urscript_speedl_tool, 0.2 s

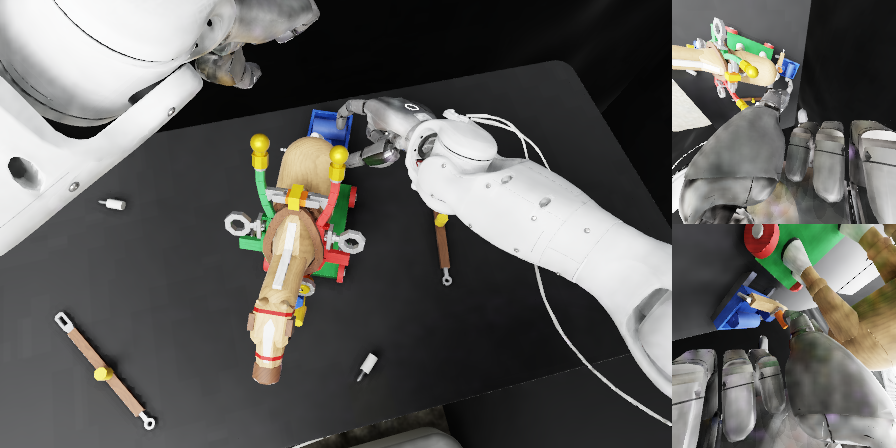R 13 631 367, -61 79 5, -1 5 -100, 46, tips -45 -73 197, -41 -127 197, -18 -80 94, 2 -81 88, 23 -81 82. L -69 341 299, -20 90 38, 60 -19 78, 32, tips -41 80 195, -40 119 196, -17 77 97, 3 78 91, 24 78 85. Camera 727, 0 94 34, 100 0 0

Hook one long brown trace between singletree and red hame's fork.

speedl(in_tool([-0.006, 0.003, 0.004, 0.00, 0.00, 0.00]), a=5) # right
rq_move(123) # right
set_thumb([0.000, 0.000, 0.000]) # right
set_index([0.000, 0.000, 0.000]) # right
set_middle([0.000, 0.000, 0.000]) # right
set_ring([0.000, 0.000, 0.000]) # right
set_little([0.000, 0.000, 0.000]) # right
speedl(in_tool([0.000, 0.000, 0.000, 0.00, 0.00, 0.00]), a=5) # left
rq_move(167) # left
set_thumb([0.000, 0.000, 0.000]) # left
set_index([0.000, 0.000, 0.000]) # left
set_middle([0.000, 0.000, 0.000]) # left
set_ring([0.000, 0.000, 0.000]) # left
set_little([0.000, 0.000, 0.000]) # left
